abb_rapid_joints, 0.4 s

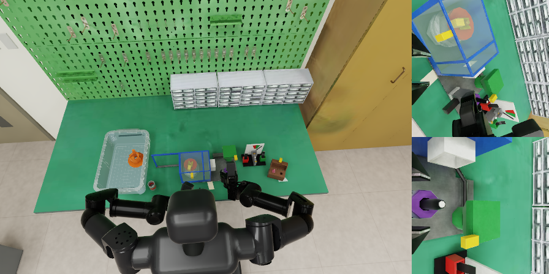R joints -26 -57 71 -114 -78 4 -55, 454 -200 110, 77 0 -64, 0 -100 0, 57. L joints -58 47 -106 -140 79 7 68, 322 -7 216, 71 -41 -57, -50 -86 0, 30. Camera -109 -39 1425, 53 -3 -85, -8 -100 -1
T_ROB_R: MoveAbsJ [-26.4,-56.6,71.0,-114.4,-77.9,4.0,-55.1], vmax, fine, tool0;
T_ROB_R: g_MoveTo 57.2;
T_ROB_L: MoveAbsJ [-57.9,47.4,-105.7,-139.7,78.5,7.1,68.2], vmax, fine, tool0;
T_ROB_L: g_MoveTo 30.5;

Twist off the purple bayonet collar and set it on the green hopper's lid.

T_ROB_R: MoveAbsJ [-26.9,-55.2,71.0,-112.0,-77.7,4.3,-54.1], vmax, fine, tool0;
T_ROB_R: g_MoveTo 54.0;
T_ROB_L: g_MoveTo 29.5;
